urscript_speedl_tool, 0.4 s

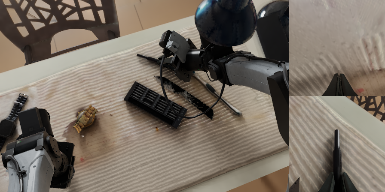R 51 806 377, -77 59 24, 32 3 95, 11. L -197 799 78, 2 100 -2, 9 2 100, 3. Camera 824, 0 95 32, 100 0 0

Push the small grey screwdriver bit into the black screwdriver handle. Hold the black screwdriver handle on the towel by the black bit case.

speedl(in_tool([0.005, -0.004, -0.003, -0.01, 0.02, 0.00]), a=5) # right
rq_move(255) # right
speedl(in_tool([0.001, -0.002, -0.006, -0.01, 0.00, 0.00]), a=5) # left
rq_move(255) # left
